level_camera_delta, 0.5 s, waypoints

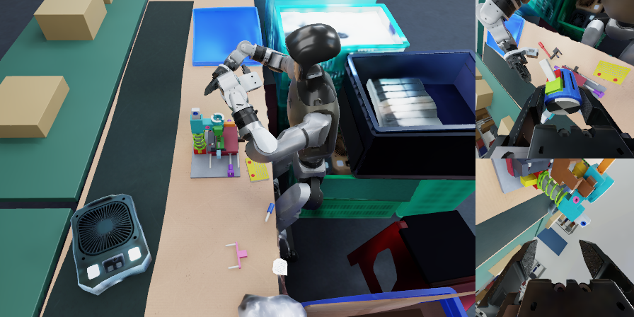R -103 767 911, -56 28 -78, 40 -73 -55, 65. L -2 674 762, 10 82 57, 46 47 -75, 46. Camera 948, 0 79 61, 100 0 0

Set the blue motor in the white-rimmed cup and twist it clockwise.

R500501500500500500501 L466495505457502523454
